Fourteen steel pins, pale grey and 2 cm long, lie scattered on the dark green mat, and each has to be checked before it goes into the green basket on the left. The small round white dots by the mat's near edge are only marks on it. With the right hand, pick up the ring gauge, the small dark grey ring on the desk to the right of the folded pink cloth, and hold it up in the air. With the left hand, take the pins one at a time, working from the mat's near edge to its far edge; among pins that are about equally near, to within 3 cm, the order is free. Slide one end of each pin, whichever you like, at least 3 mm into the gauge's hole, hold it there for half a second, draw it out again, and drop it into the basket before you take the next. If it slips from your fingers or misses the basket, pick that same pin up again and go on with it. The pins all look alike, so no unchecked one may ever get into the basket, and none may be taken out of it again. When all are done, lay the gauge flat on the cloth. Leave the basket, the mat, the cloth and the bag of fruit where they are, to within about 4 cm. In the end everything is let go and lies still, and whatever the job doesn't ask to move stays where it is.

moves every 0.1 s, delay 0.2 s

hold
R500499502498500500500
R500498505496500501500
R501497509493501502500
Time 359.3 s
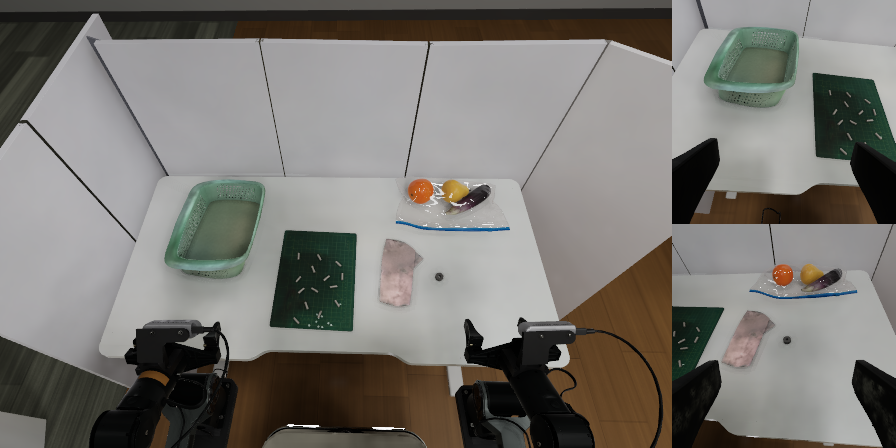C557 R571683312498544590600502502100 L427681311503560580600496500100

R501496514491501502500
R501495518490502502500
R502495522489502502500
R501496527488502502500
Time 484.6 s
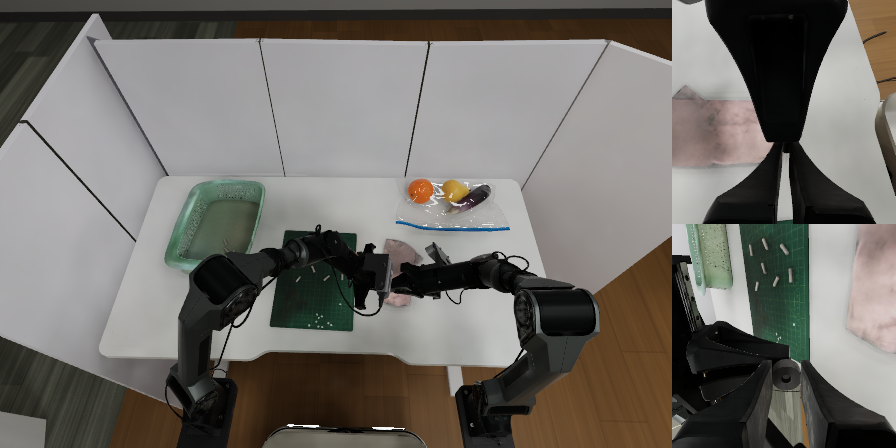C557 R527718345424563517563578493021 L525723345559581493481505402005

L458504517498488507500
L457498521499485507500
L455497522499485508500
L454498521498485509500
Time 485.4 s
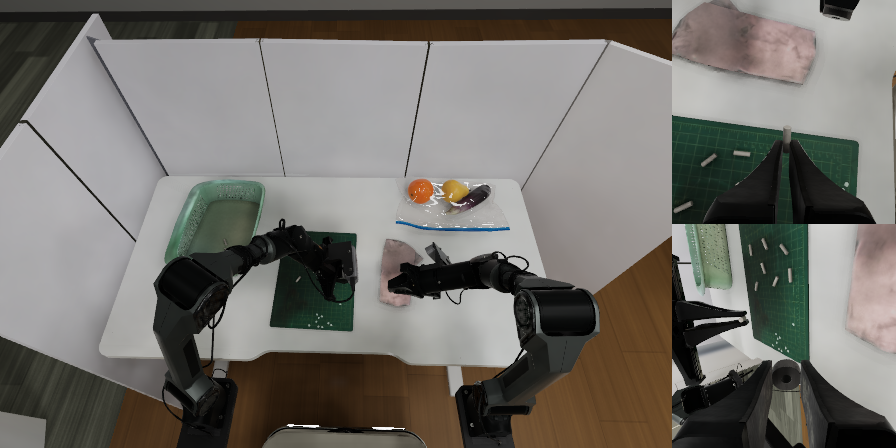C557 R527718345424563517563577493021 L500724353548588502506499400005

L453498516496485509500
L453498516496485509500
L452498516496485510500
L452498516497486510500
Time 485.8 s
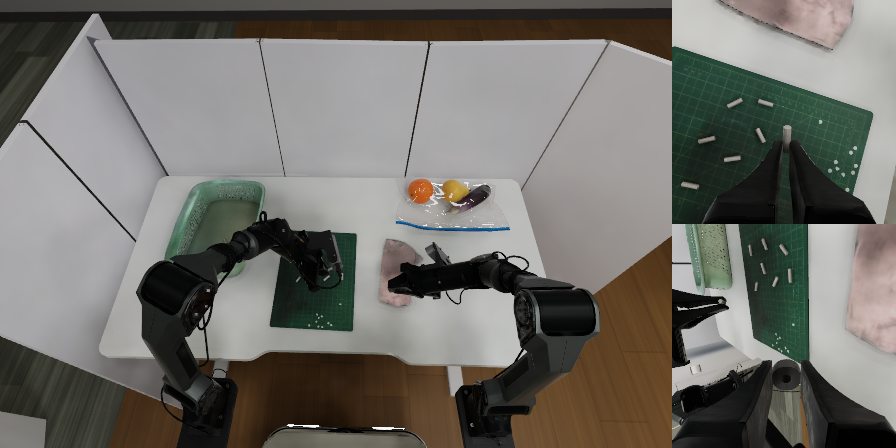C557 R527718345424563517563577493021 L485722358538592506526496403005

L453497517497486510500
L454495518498486509500
L454494519498485509500
L453494519498485509500
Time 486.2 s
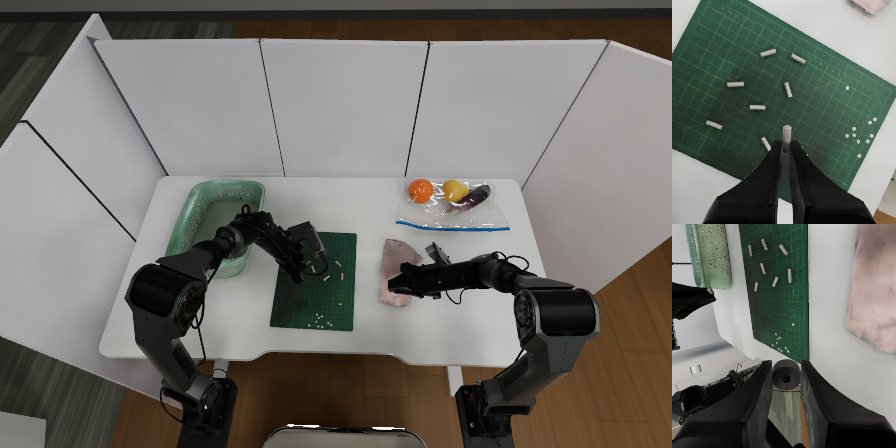C557 R527718345424563517563577493021 L472722361529596507539495408005

L452494519497485509500
L452495519497485509500
L452496519497485509500
L452499518497485510500
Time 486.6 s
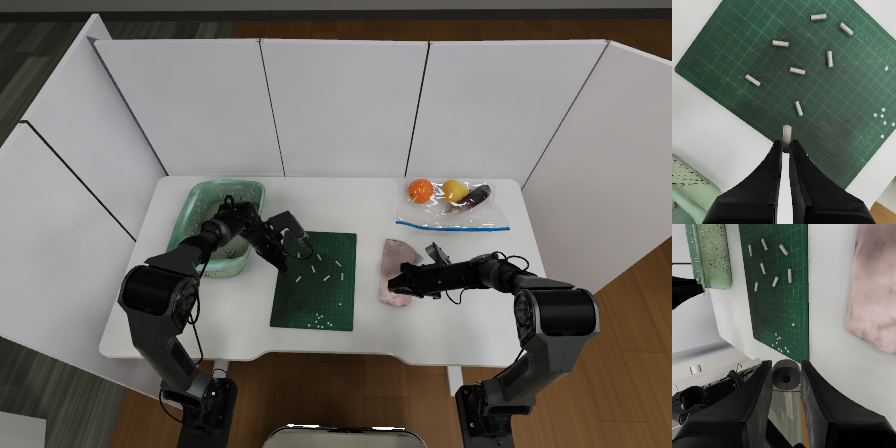C557 R527718345424563517563577493021 L457719367518598507556496417005

L451501517496485510500
L451503517496485510500
L451503517496485510500
L451503516496485510500
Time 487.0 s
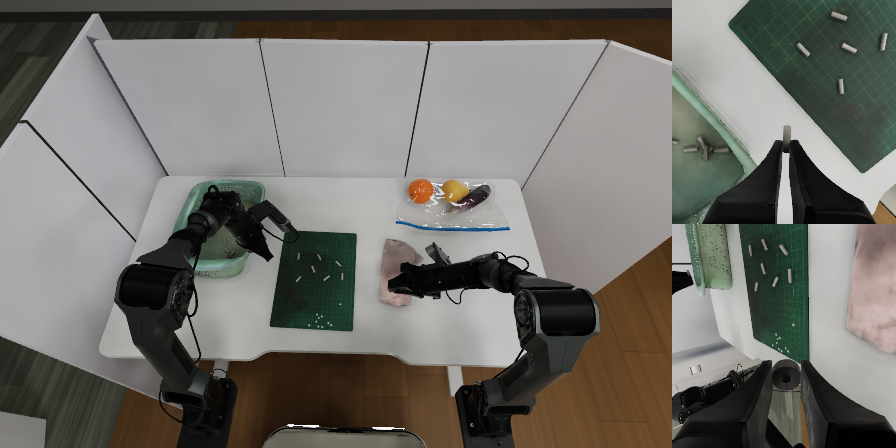C557 R527718345424563517563577493021 L443718372507600506570499428005

L450503516496485510500
L450503516497489507500
L450503516498494505500
L457503514499498503500
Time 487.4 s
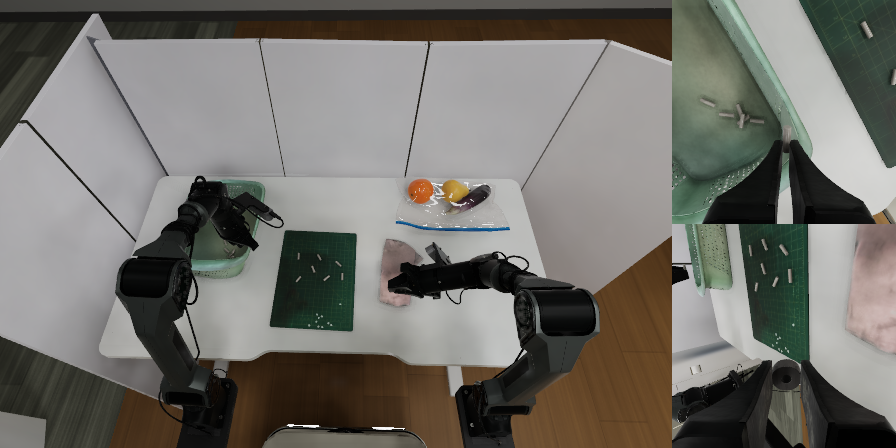C557 R527718345424563517563578493021 L431718376499600503579503439005

L464503511
L476503507
L486503504
L498499501500501502516
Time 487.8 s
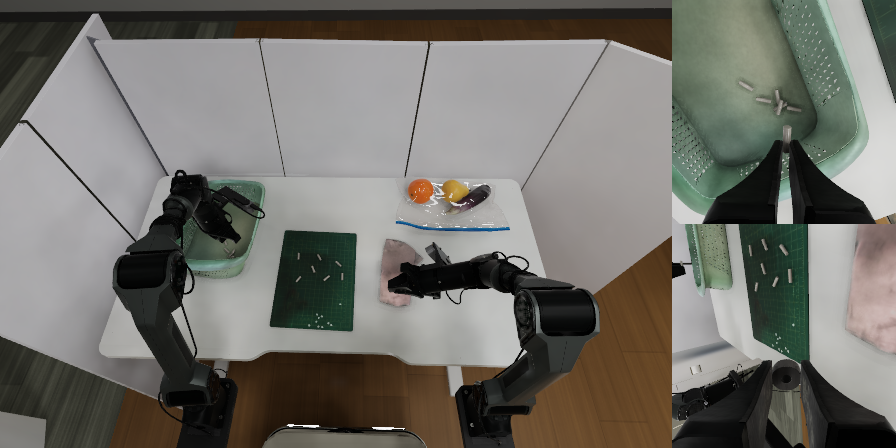C557 R527718345424563517563578493021 L419718380497600503582504443005

L505495498501501502516
L514488495501501502510
L521483491502500501500
L526479489
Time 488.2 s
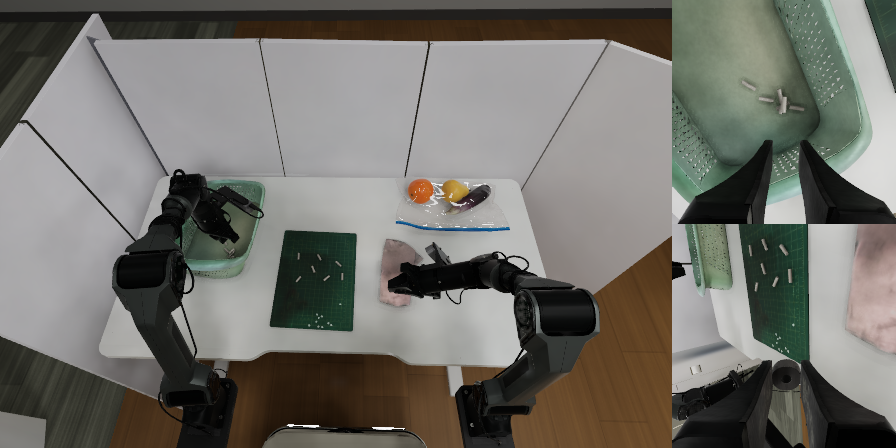C557 R527718345424563517563578493021 L420717380496600504581505442020

L529478487502500501500
L518486491
L507494495
L498500499
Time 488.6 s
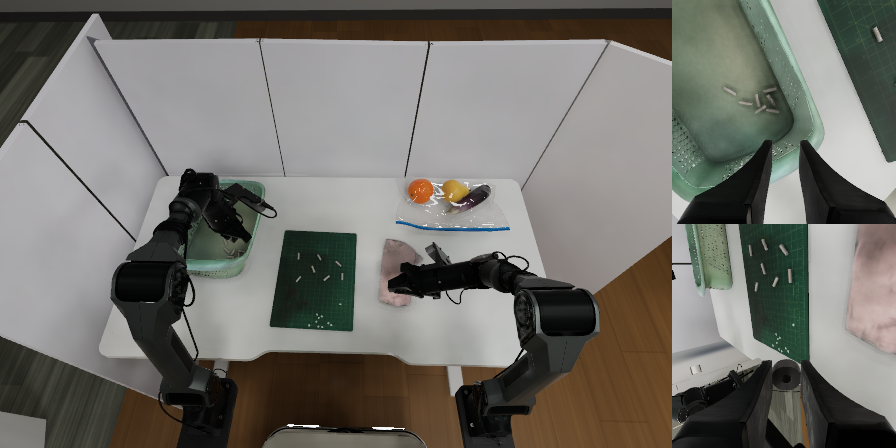C557 R527718345424563517563578493021 L429710377497600506581506442020

L495501500
L495501500
L495501500
L496501500
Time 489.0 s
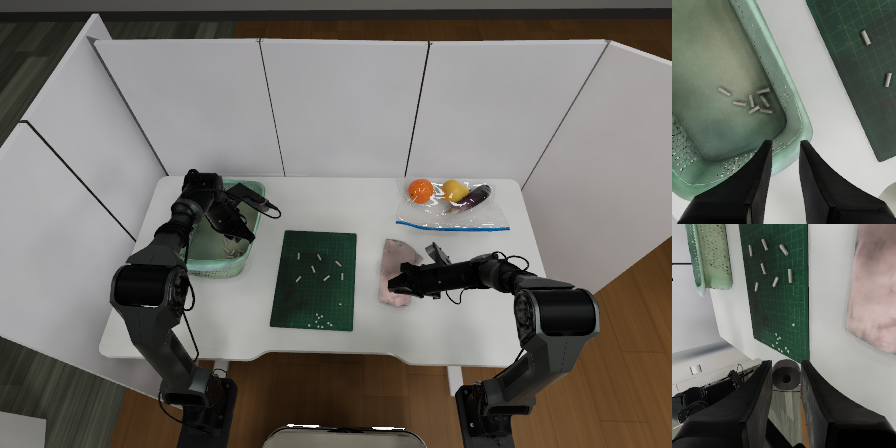C557 R527718345424563517563578493021 L431709376497600506581506442020

L497501500
hold
hold
hold
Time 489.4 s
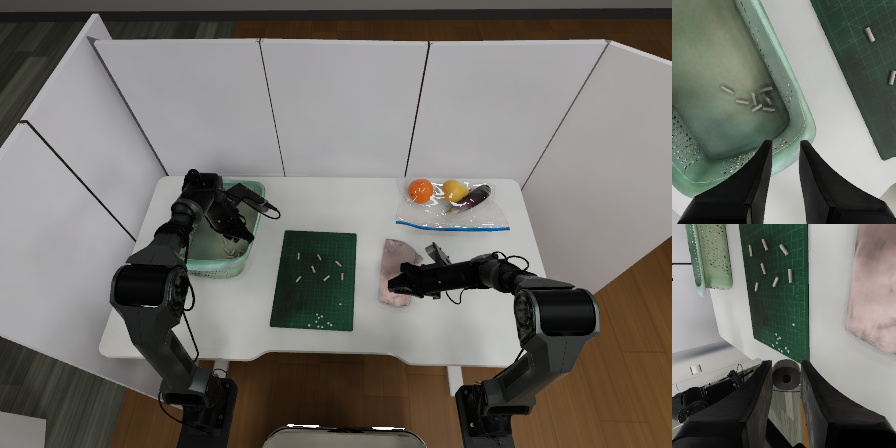C557 R527718345424563517563578493021 L430709376496600507581507442020

L508509500
L532529499498500499500
L563556492495500499500
L586578481494500499500
L591585467494500500500
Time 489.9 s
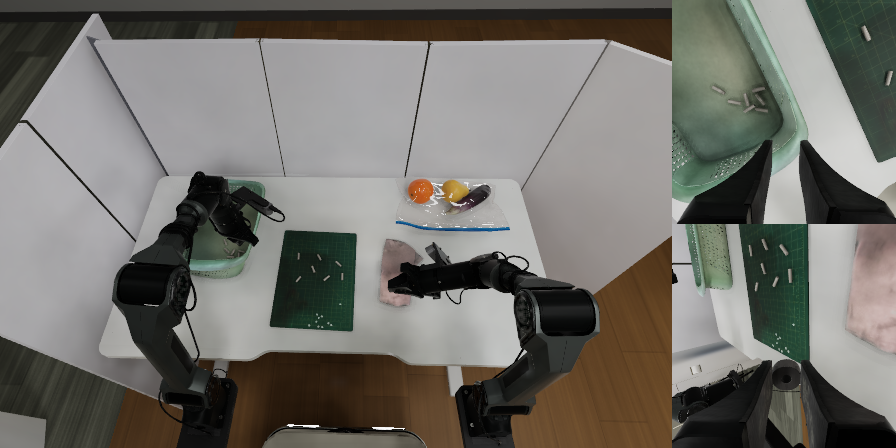C557 R527718345424563517563578493021 L435714374496600504581506442020

L579576460496499500500
L554553467498499500500
L528528484
L512511497
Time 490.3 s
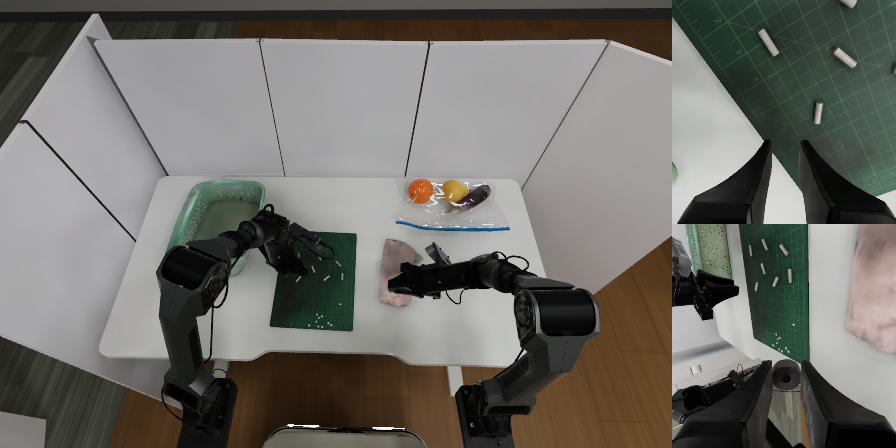C557 R527718345424563517563578493021 L464742360494600495581502441020

L505503502
L503502502
L503502501
L502502501
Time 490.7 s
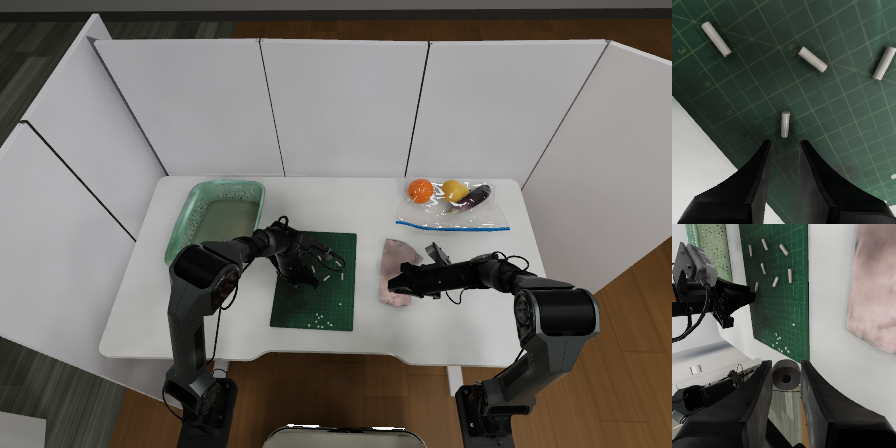C557 R527718345424563517563578493021 L466744359494600495582502442020

L502502500
hold
hold
hold
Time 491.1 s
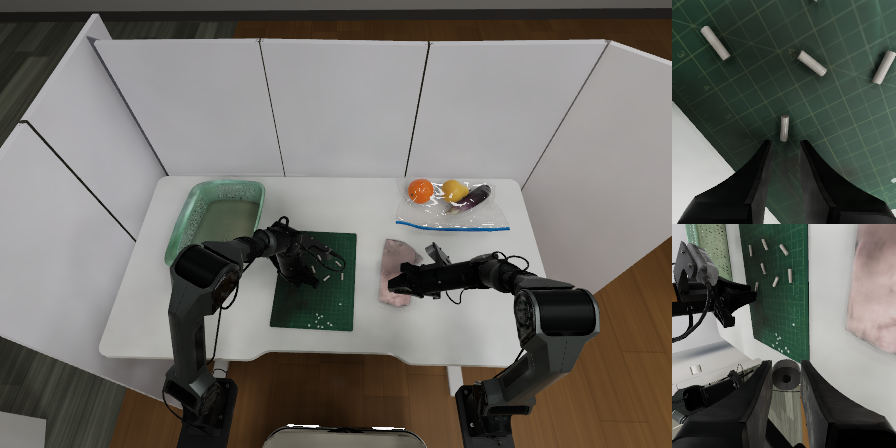C557 R527718345424563517563578493021 L466744360495600496581502442020

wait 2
L499502502
L499504504500501500500
L499506504
L499507504
L500504504
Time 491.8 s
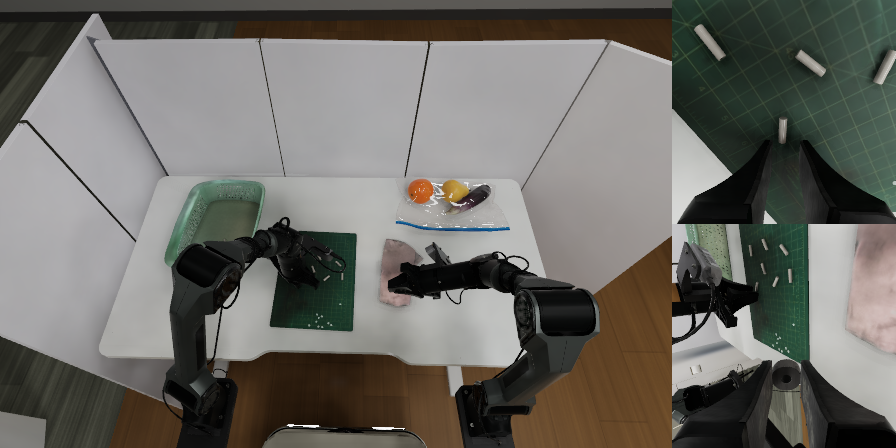C557 R527718345424563517563578493021 L467745359494600495581502442020

L499502504
L499501503
L499501503
L499501503
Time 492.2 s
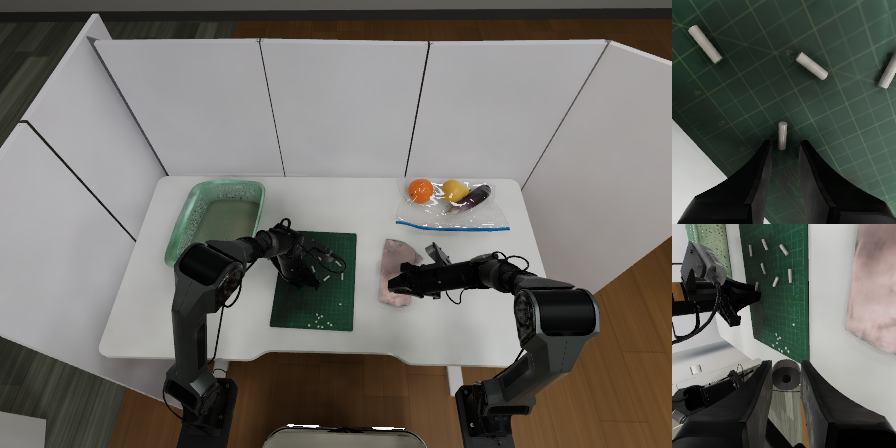C557 R527718345424563517563578493021 L467747360494600495581502442020

L499501503
L499501503
L499501503
L500501503
L500501502500500500494
L500501502500500500494
L501500502500500500490
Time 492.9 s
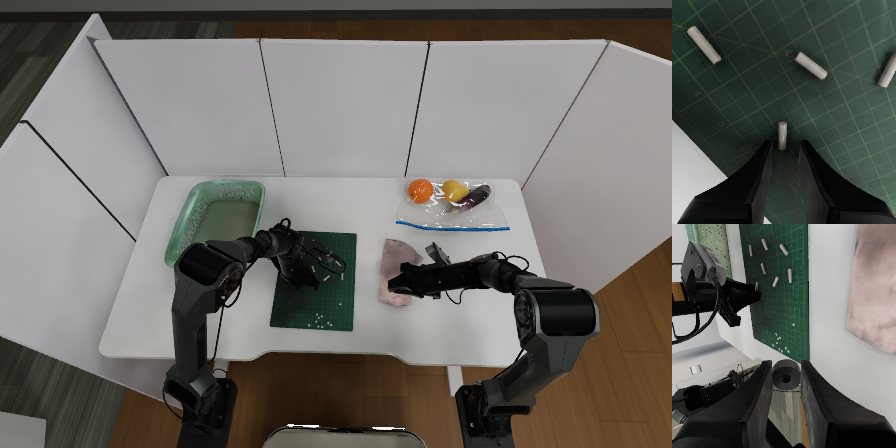C557 R527718345424563517563578492021 L467747360494600496581502441019

L501500502500500500492
L502500501500500500494
L503500499500501499495
L503500499
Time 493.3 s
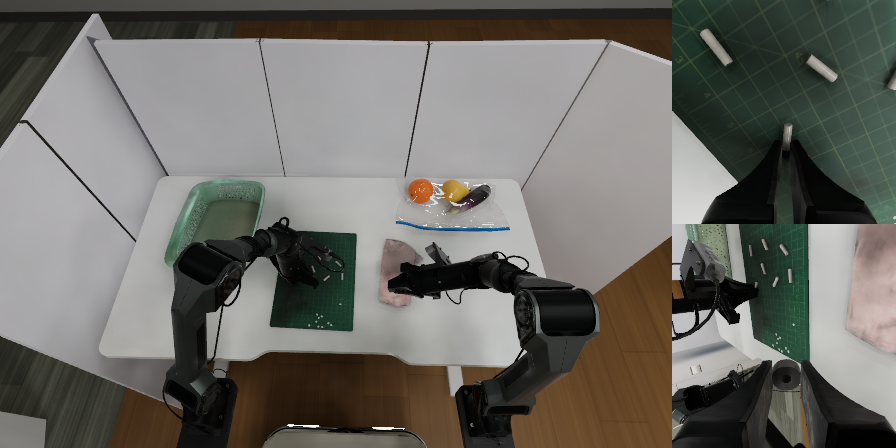C557 R527718345424563517563578492021 L466747361494600496581502441005

L502500499
L502500499500500500504
L504489498501503498500
L506478498502507497500
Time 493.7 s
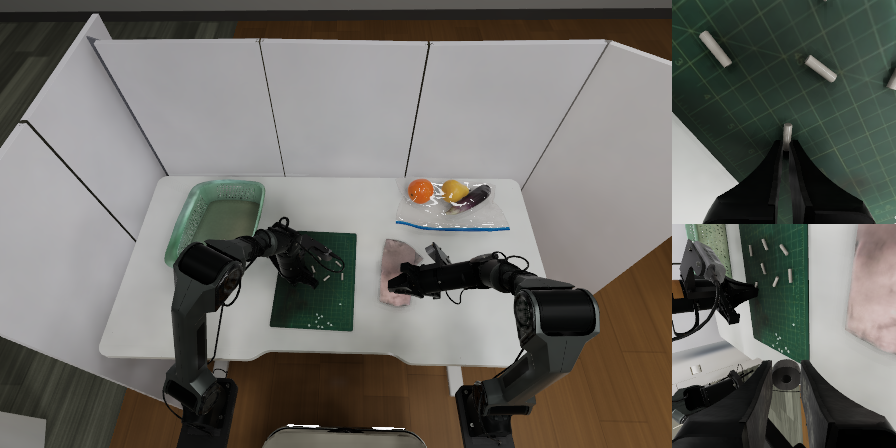C557 R527718345424563517563578492021 L466747361494600496580502440005

L512474496504514494500
L517472494506519493500
L521479490506522492500
L525484489506522492500
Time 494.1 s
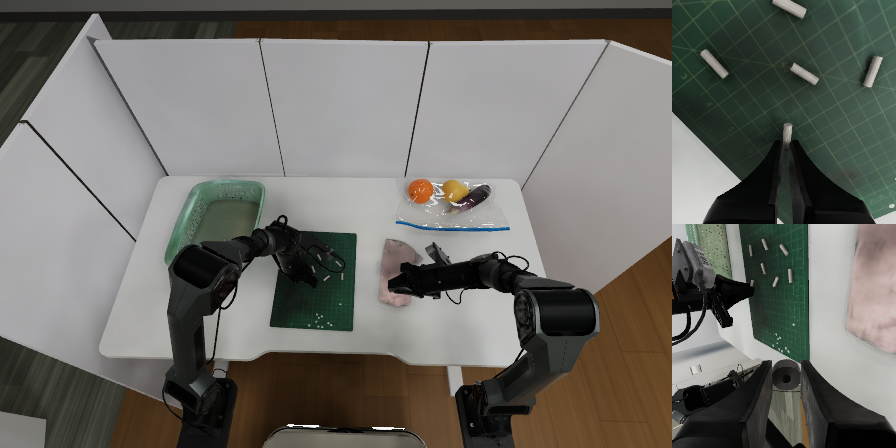C557 R527718345424563517563578492021 L468743361498600500574501433005

L527487489506523491500
L528488490507523491500
L528488490507523491500
L528488490507522491500
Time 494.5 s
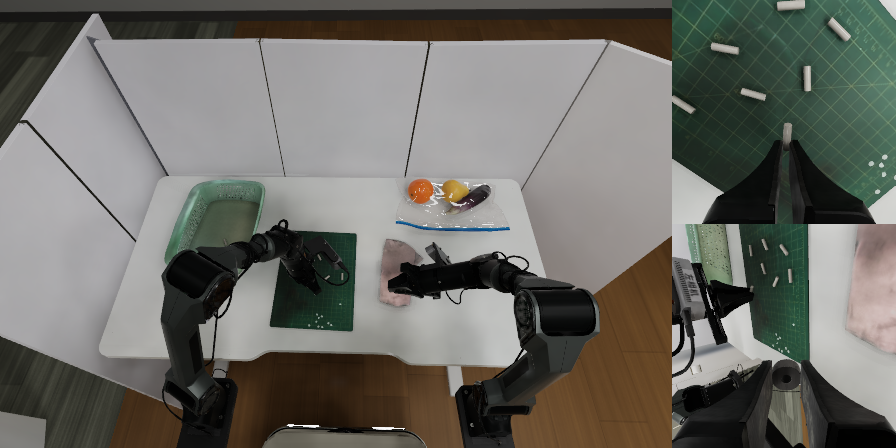C557 R527718345424563517563578492021 L476739359508599506555500417005

L528488490507522491500
L528488490507522491500
L528488489507523491500
L528488489507523491500
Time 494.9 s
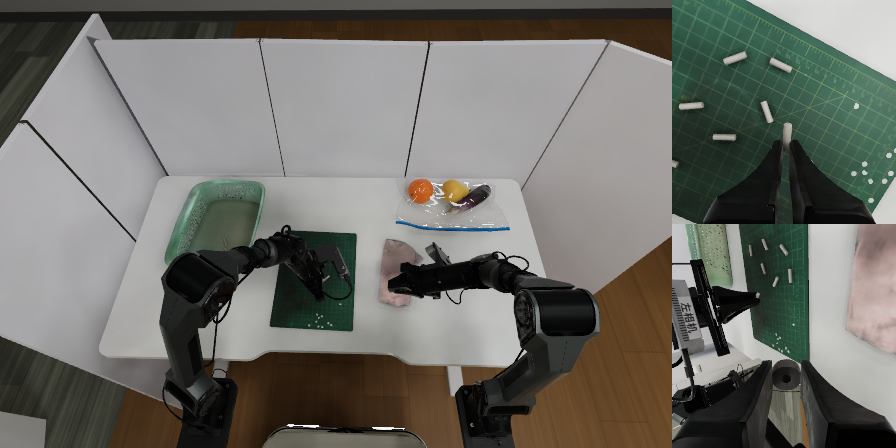C557 R527718345424563517563578492021 L484738357520597510533502406005

L528488489507523491500
L528488489507523491500
L528489488506523491500
L529490488506523491500
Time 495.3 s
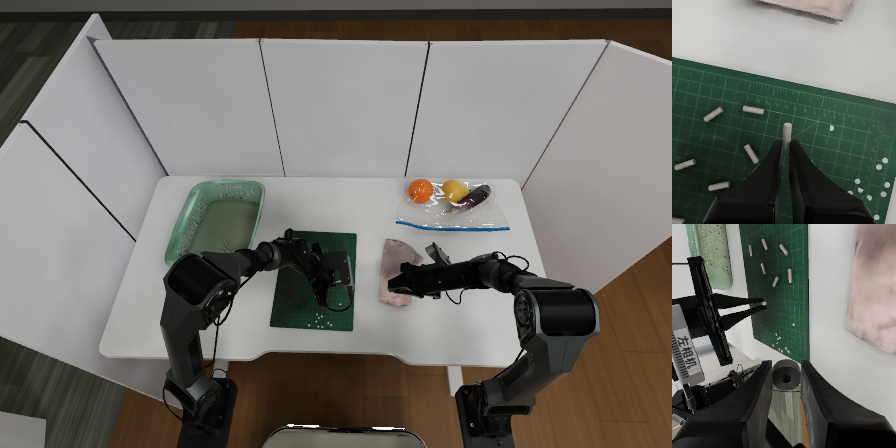C557 R527718345424563517563578492021 L493736355532594511508508401005

L530490488506523491500
L531489489506524490500
L531488489506524490500
L531488488505524490500
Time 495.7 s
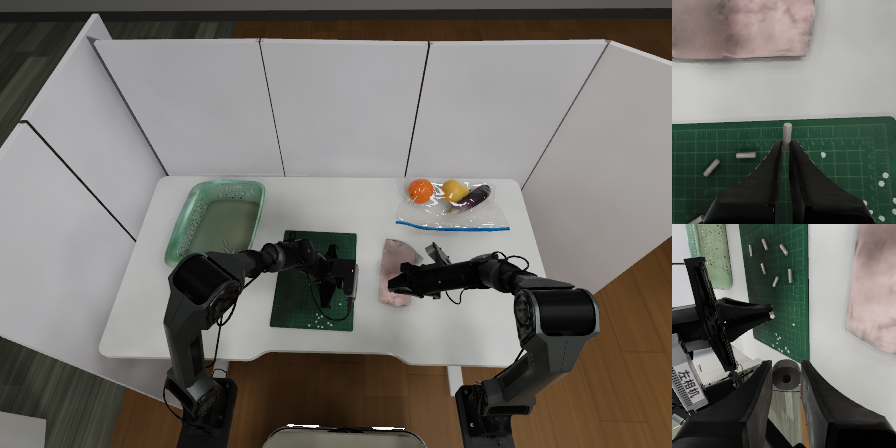C557 R527718345424563517563578492021 L502735353543590509485517403005

L530486486505524490500
L530485486504524490500
L521486488502517493500
L519485488502516493500
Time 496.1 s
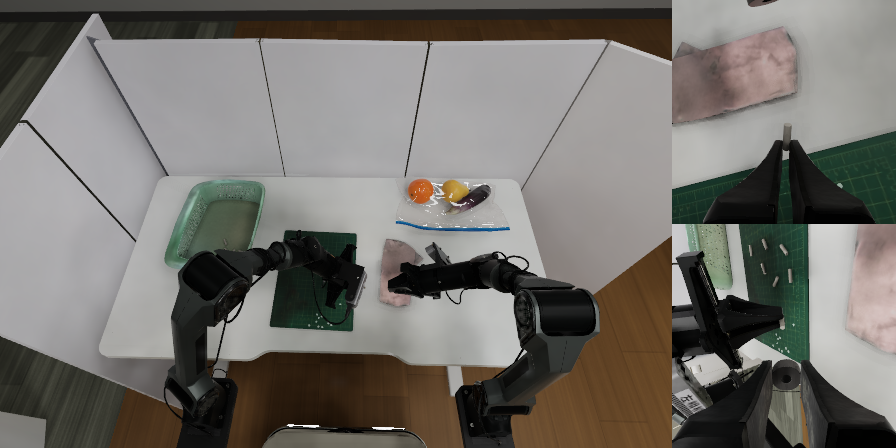C557 R527718345424563517563578492021 L510733352553585504463527411005

L518485489501515494500
L516486489501514494500
L516484489499509496500
L517483489498505497500
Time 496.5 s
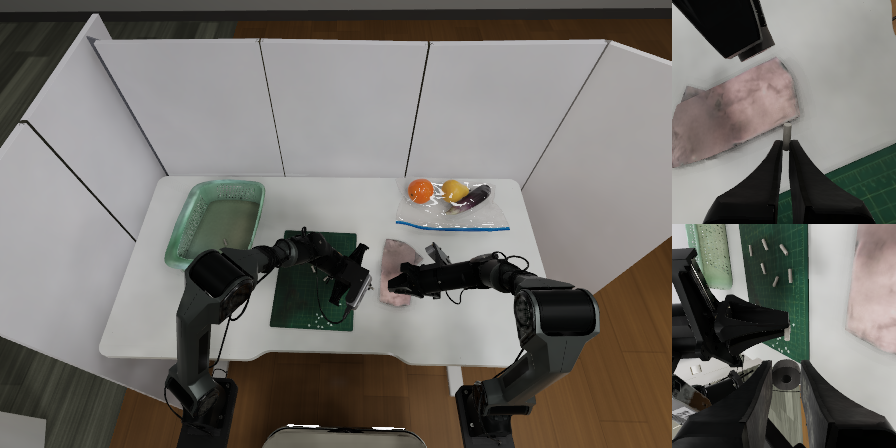C557 R527718345424563517563578492021 L516731351559581498450535421005

L517483490498503498500
L513485490497503499500
L508489491497502499500
L504492491497502499500
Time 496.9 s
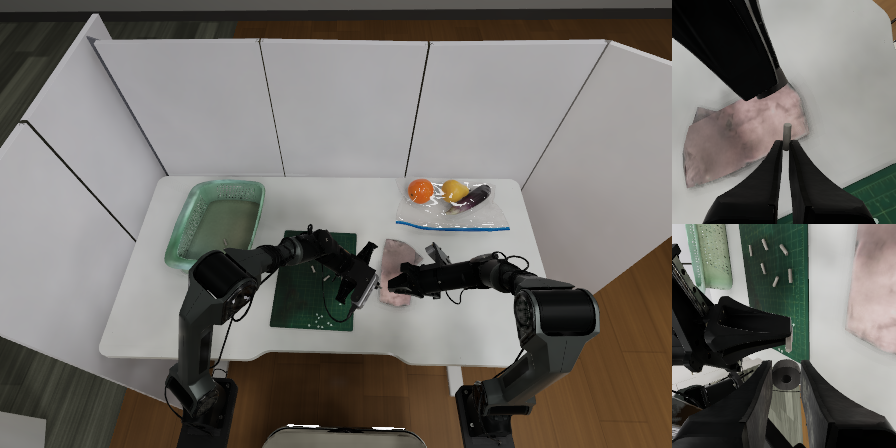C557 R527718345424563517563578492021 L521728350560580498448536422004

L502493491497502499500
L502493492497502499500
L502494492497502499500
L502493492497502499500
L502494493
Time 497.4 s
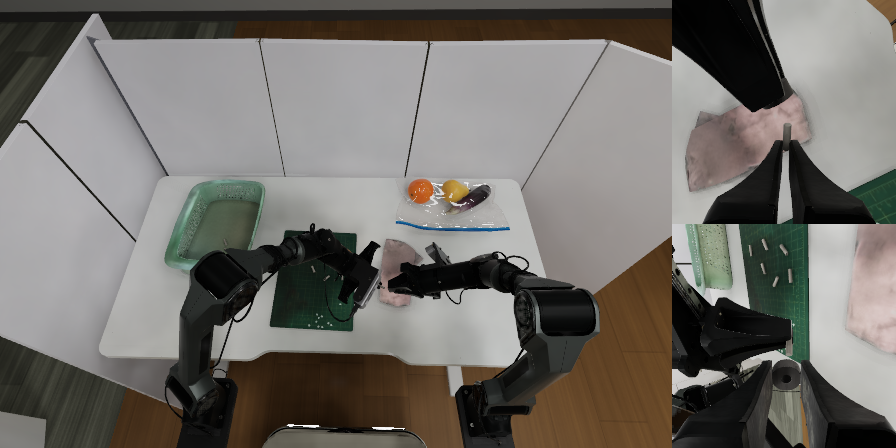C557 R527718345424563517563578492021 L521727350560580497448536422004

L502494496
L501495498
L501496500
L500497501
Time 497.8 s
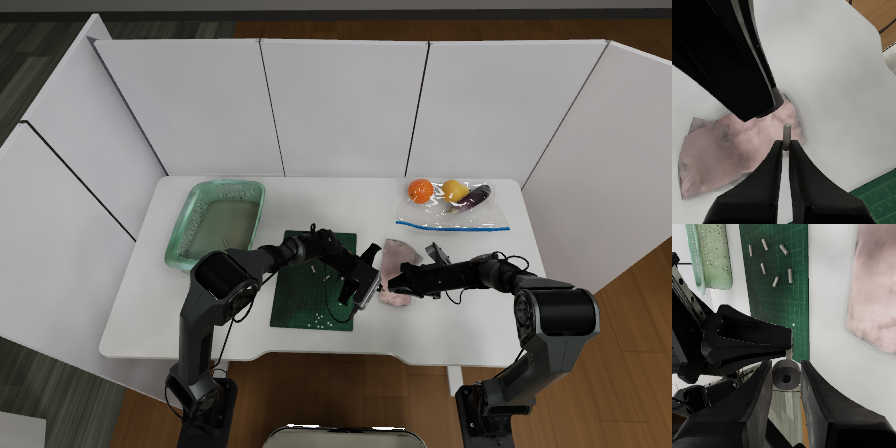C557 R527718345424563517563578492021 L522727348560580494447534422004

L500498501
hold
hold
hold
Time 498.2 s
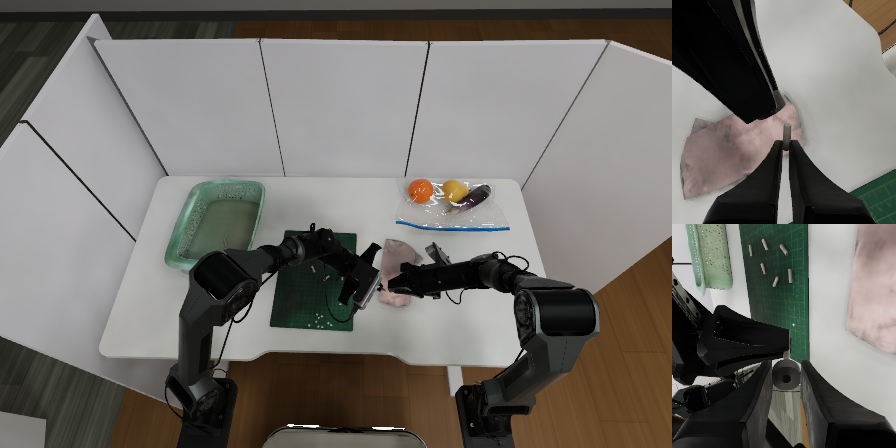C557 R527718345424563517563578492021 L522726348560579494447534422004

hold
L504497500
L507495499
L508494499
L507496498
L505498498
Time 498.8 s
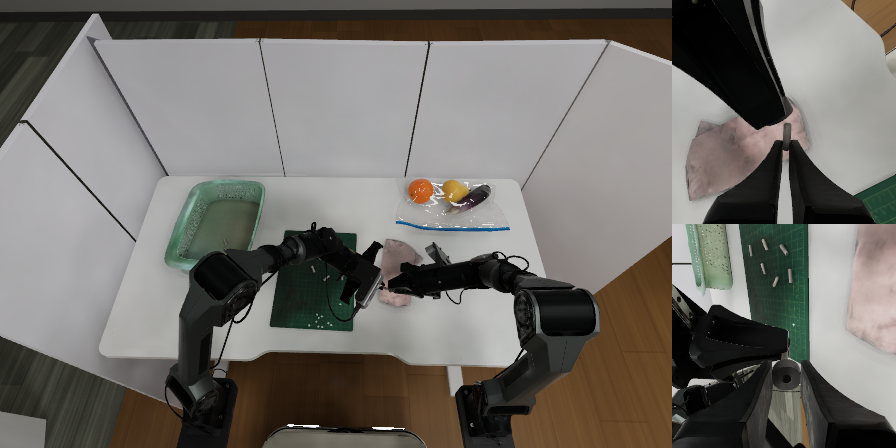C557 R527718345424563517563578492021 L523724348561579494448535422004

L505498498
L505498498
L506498498
L506498499
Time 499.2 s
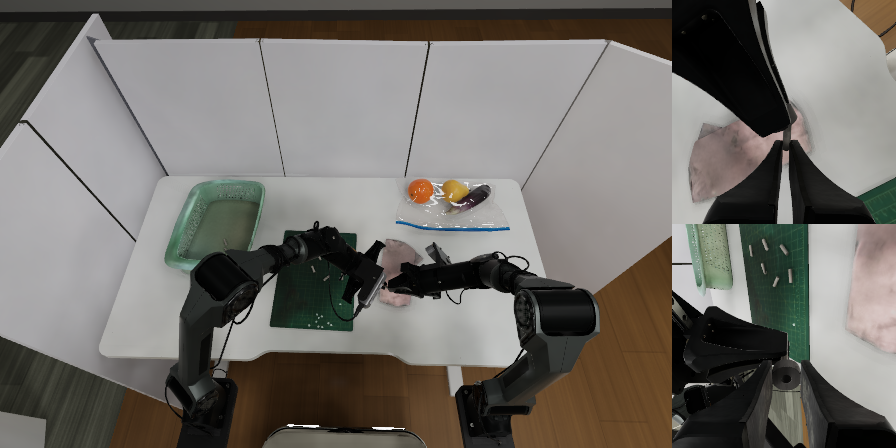C557 R527718345424563517563578492021 L524724348560580494447534422004

L506497500
L506497501
L506498502
L506498502
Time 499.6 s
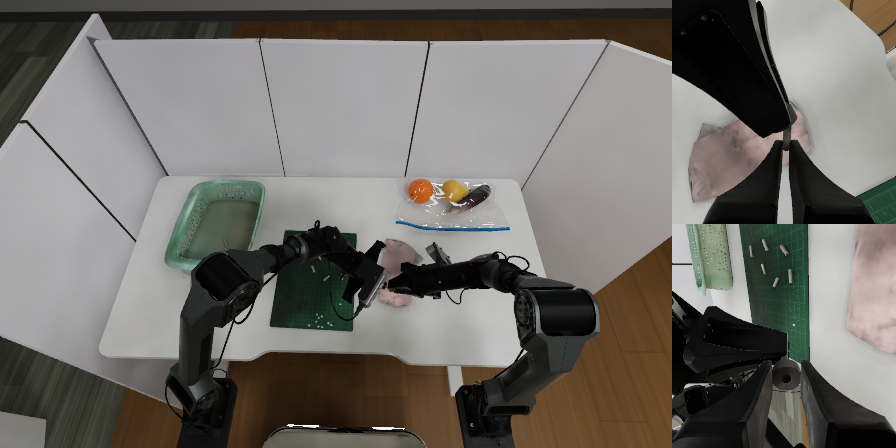C557 R527718345424563517562578492021 L524724348560580494447534422004

L506497503
L505497503498497499500
L504498503496495500500
L502499500492489501500
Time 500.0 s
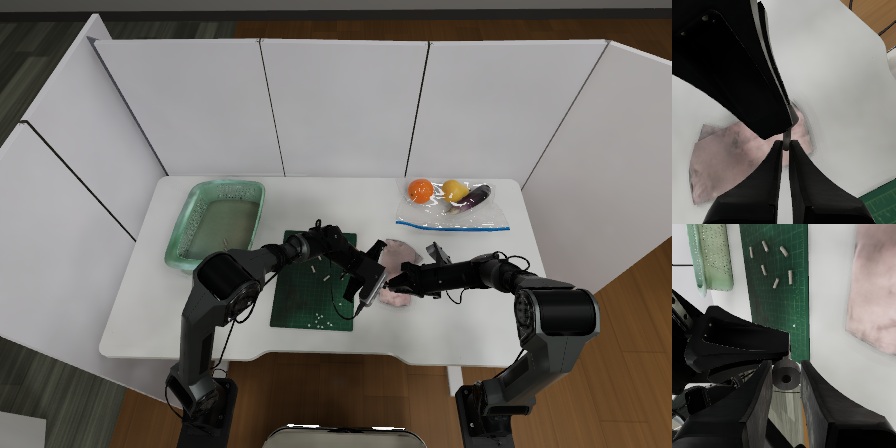C557 R527718345424563517562578492021 L525724348560580494447534422004

L501500498488484501500
L501500497486481502500
L500500495485479502500
L500500494484478502500
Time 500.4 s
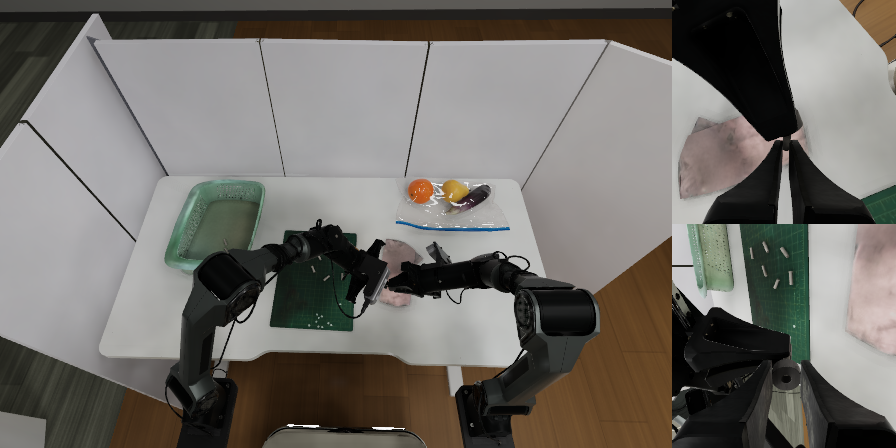C557 R527718346424563518562578492021 L525723348559580493455525414004

L500500493484478502500
L500500495489485501500
L500501496494492501500
L499501497498497500500
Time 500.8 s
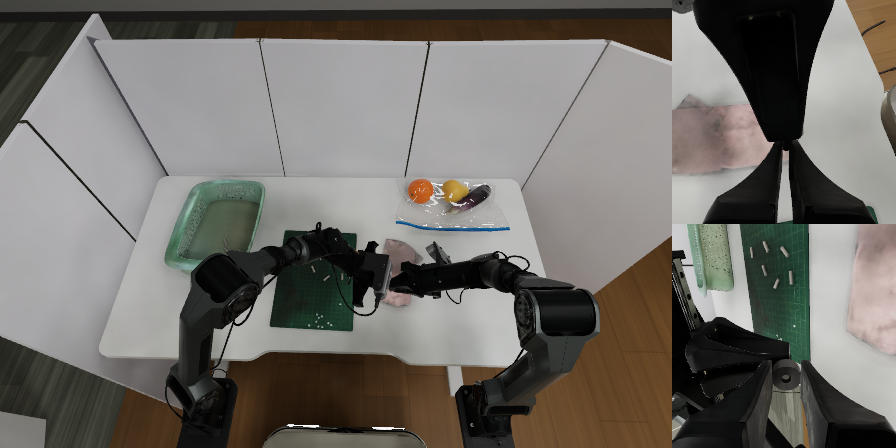C557 R527718346424563518562578492021 L526723346559581493476509403004

L499502498
L499502498
L499502498
L499501499
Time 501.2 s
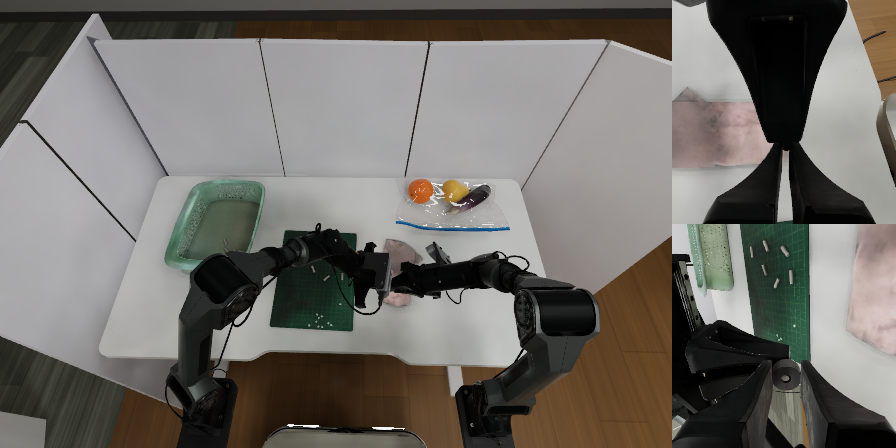C557 R527718345424563517562578492021 L526723345559580493480506402005

hold
hold
hold
L496504500
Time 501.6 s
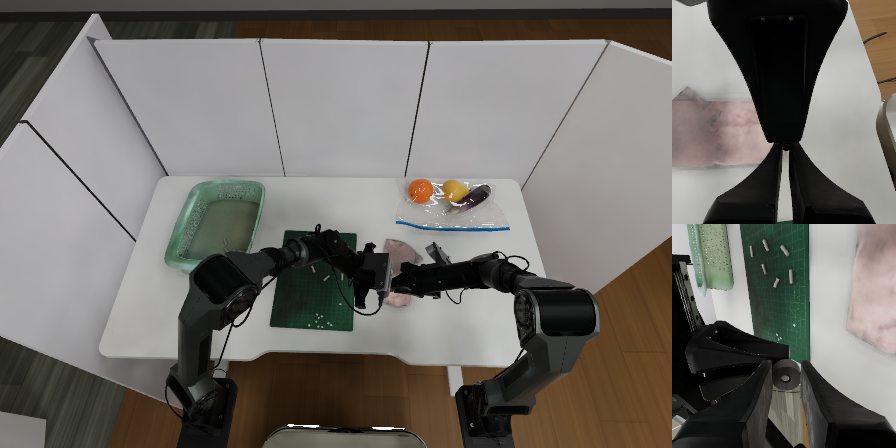C557 R527718345424563517562578492021 L526723345559580493481506402005

L493506501
L482511504499498502500
L472515507499496503500
L463511510498493505500
L459504514498490507500
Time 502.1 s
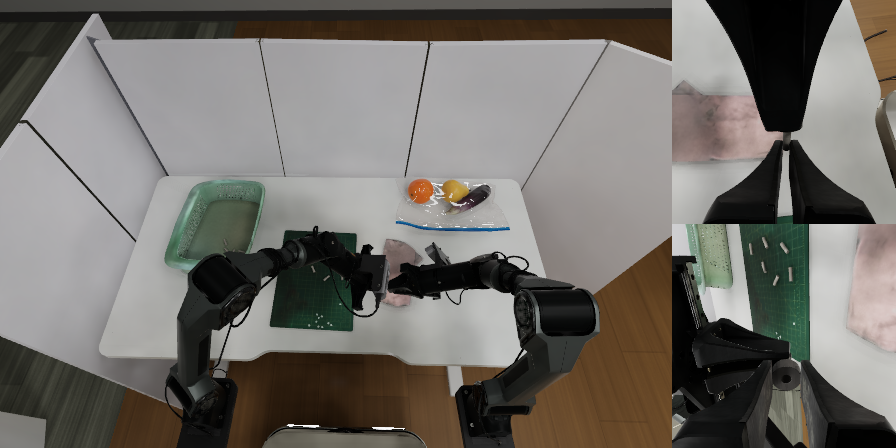C557 R527718345424563517563577493021 L521725344558581493481505402005

L458498517498488508500
L456497518498488509500
L455498516497488510500
L455498514497488510500
